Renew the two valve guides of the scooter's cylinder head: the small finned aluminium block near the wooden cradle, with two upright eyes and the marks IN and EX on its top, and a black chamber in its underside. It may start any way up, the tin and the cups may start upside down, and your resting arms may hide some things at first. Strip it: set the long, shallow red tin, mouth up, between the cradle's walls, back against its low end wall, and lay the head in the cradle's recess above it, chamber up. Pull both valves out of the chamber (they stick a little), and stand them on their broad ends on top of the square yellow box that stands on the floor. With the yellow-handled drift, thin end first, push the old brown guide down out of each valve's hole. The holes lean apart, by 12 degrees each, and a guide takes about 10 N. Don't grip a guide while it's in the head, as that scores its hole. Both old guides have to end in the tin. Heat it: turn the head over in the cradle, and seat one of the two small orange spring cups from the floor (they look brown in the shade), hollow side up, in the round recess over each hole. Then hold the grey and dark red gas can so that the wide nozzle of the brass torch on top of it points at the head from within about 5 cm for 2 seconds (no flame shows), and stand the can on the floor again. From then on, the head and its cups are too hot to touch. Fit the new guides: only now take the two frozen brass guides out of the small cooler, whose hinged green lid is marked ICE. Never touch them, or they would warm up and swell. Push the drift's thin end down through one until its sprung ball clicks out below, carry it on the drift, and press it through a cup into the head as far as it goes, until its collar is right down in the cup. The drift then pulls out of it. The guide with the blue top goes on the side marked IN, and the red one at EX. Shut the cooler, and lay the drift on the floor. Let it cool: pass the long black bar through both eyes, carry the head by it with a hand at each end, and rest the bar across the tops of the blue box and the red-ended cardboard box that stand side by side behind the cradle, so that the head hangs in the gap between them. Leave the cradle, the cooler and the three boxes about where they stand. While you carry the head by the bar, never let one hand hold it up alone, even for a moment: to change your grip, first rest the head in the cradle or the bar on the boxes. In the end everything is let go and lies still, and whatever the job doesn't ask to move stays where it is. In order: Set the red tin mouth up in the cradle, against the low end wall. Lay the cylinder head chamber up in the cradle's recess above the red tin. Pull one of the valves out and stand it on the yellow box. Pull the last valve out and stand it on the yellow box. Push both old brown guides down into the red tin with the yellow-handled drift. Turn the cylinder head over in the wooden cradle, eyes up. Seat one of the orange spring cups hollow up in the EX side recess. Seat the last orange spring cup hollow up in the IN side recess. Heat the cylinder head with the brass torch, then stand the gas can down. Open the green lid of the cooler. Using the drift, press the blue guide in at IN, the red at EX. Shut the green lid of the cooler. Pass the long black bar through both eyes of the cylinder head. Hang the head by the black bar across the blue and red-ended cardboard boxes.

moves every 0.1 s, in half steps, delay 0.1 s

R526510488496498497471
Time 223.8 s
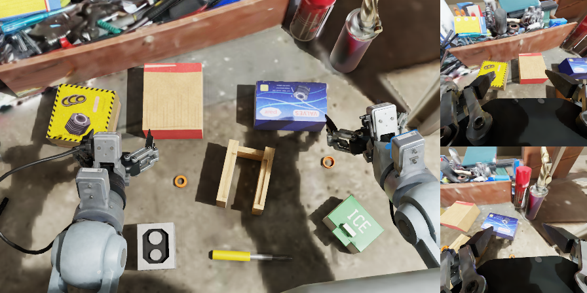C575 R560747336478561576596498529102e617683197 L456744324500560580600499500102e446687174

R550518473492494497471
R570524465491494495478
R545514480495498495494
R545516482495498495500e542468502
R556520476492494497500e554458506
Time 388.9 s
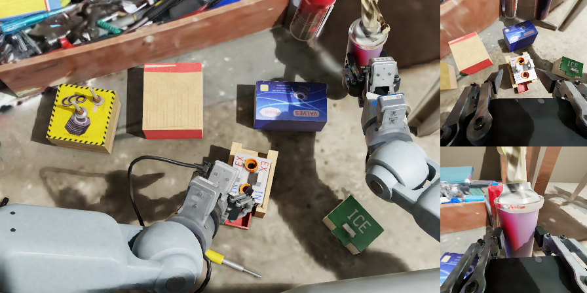C575 R570751368496541591599490509052e631681241 L507749301532578554589494455070e403649263

R498488431481482491490 L488500488518510490500
R500492429481484491490 L482504487515510494500
R496494429483484494490 L482506485515510494500
R494498424481482493490 L483502490517510492500
R497500423481482491490 L482506483515510492500
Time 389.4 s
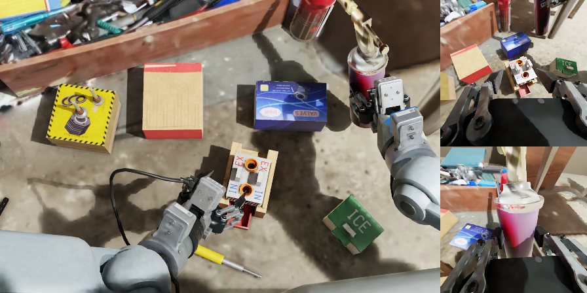C575 R569750351486555582596486525052e643669237 L505747299544565561584494446070e397647255

R497500423481482491490 L482504481515510492500
R495500421479482493490 L483504477517510492500
R497500421481484491490e530450488 L483506475517510494500
R497500421481484491490e526454489 L484506469515510494500
R497500421479482493490 L485504464517510492500e491510464
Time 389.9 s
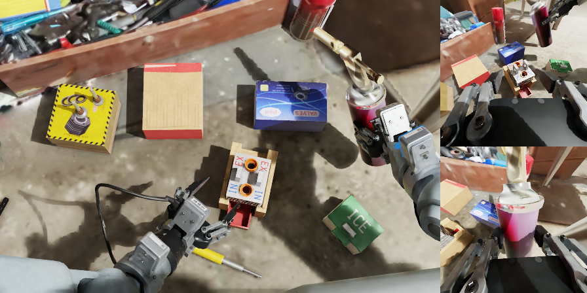C575 R568750332480569569590485542052e651656236 L503746295556551566578497437070e394647250

R502498428481482491490 L485506460517510492500e491514462
R502498428483484492490 L485510476508504497500
R499500421481484491490 L491510495
R498502415479482491490 L495502503
R497500447486488496490
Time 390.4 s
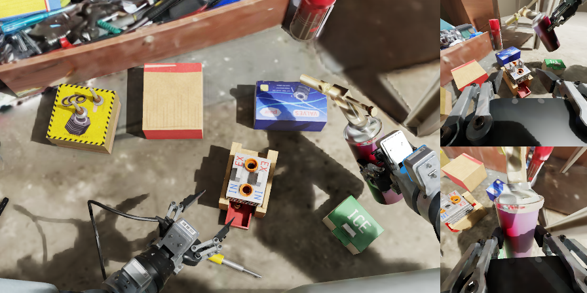C575 R568750314476581554581487557052e656644236 L501746289561542567574500433070e393649244

R500502445488490496490
R504504432485488492490 L498502500
R502504413481484491490 Le496502485
R498500441486490496490 Le494500483
R502502442487490494490
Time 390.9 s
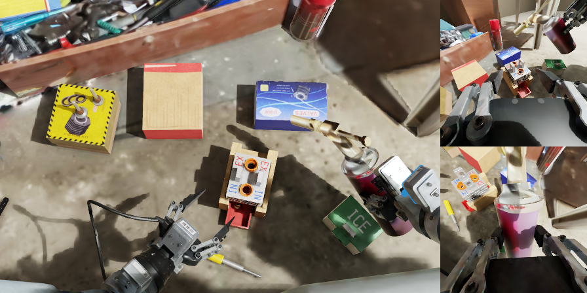C575 R568750298475588540574491567052e659636238 L501746289561542568574500433070e393649243

R504502430485488492490
R504502414483486494490
R500502439488492496490
R499510447489492494490
R495514451489492494490
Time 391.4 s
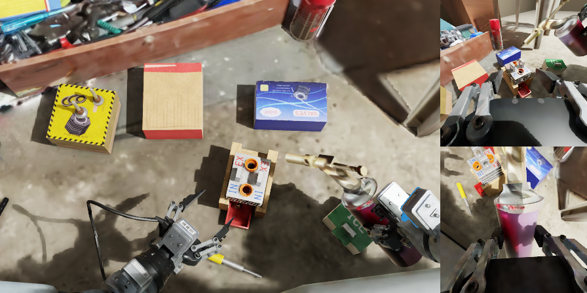C575 R568750285476592530567494574052e660632239 L501746289561542567574500433070e393649243

R491514448488492496490
R494510459490494497490e499504506 Le496500487
R497510463492494497490e499500508 Le496500485
R495510481
R495514493
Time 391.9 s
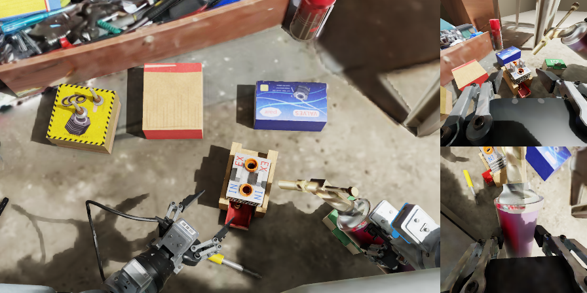C575 R567753276477595522563497578052e659635239 L501746289561542567574500433070e392650241

R492516499
R494516497
R494514497
R496514497e497512510
R498510498e498504514
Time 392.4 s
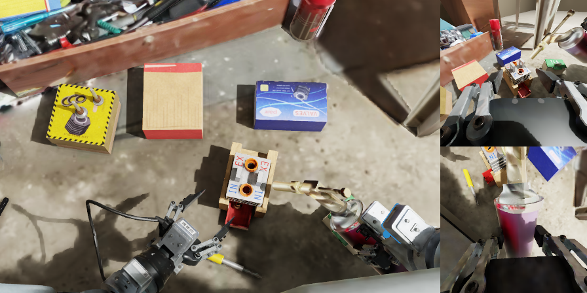C575 R564756277477595522563497578052e658639239 L501746289561542567574500433070e392650241

R501506496
R503504496
R503502494
R503502494
R503502494
R501502496
R503502496
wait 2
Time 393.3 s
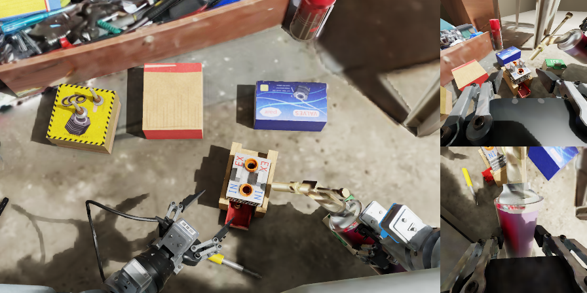C575 R564757277477595522563497578052e658639240 L501746289561542567574500433070e392650241

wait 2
R500500498493496505490
R498500498488492510490
R503498510488492512490
R504498515488490512490
R506500515495494505490
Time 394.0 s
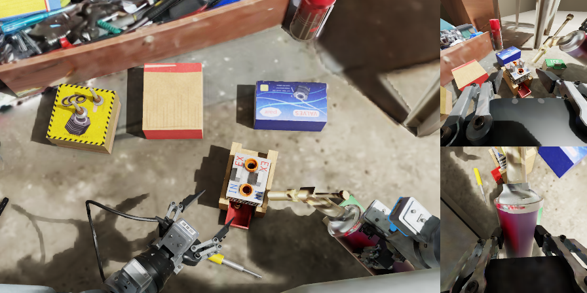C575 R563757274467594509557512582052e659635242 L501746289561542567574500433070e392650241

R506500515
R499498508
R497498506
R497498504
R497498504
R497498504
R497498504
R497498504
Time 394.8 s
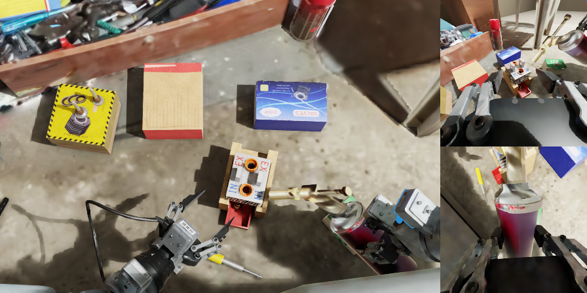C575 R564757276468594509556511582052e659634242 L501746289561542567574500433070e392650241

hold
hold
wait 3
R497494494505508495490
R494488487510516487490
R484486471508518485490
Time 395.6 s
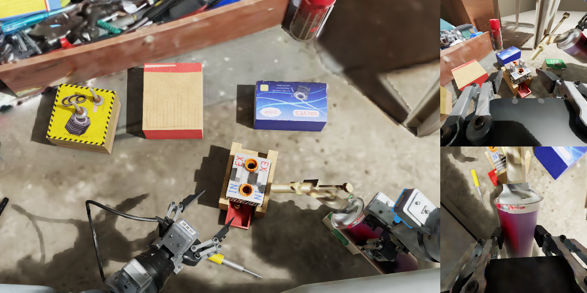C575 R565756277472595515560506579052e659635242 L501746289561542567574500433070e392650241

R480486467508518485490
R488492474505510493490
R493498481e499504504
R503502492e501494510
R506502499
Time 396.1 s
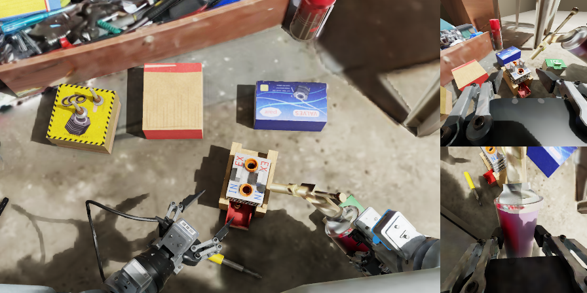C575 R562754274480595522568497573052e657642240 L501746289561542567574500433070e392650241

R505502497
R505502497
R504502499
hold
hold
hold
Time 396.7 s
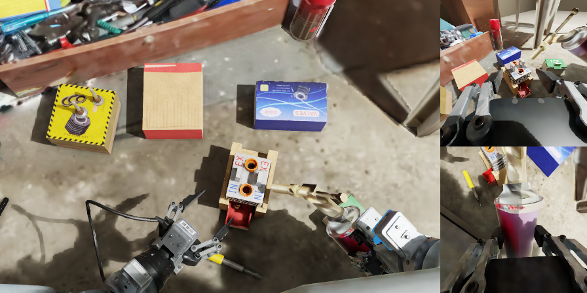C575 R562754273481596522568497573052e657642240 L501746289561542567574500433070e392650241

hold
hold
hold
hold
hold
hold
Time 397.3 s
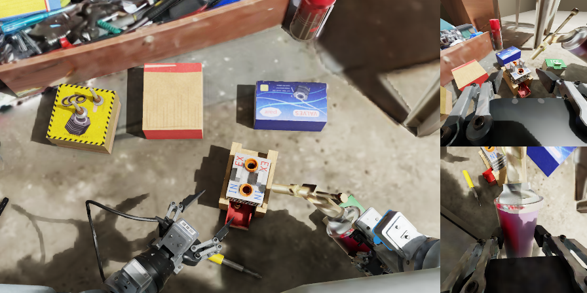C575 R563754273481596522568497573052e657642240 L501746289561542567574500433070e392650241

hold
hold
hold
hold
hold
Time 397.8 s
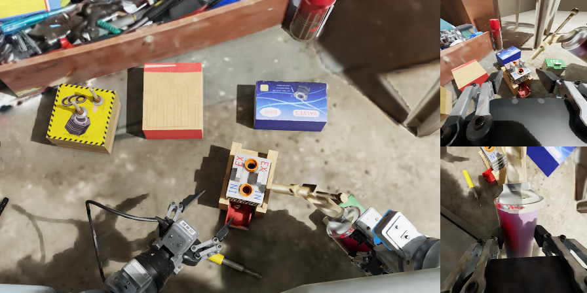C575 R563754273481596522568497573052e657642240 L501746289561542567574500433070e392650241

hold
hold
hold
hold
hold
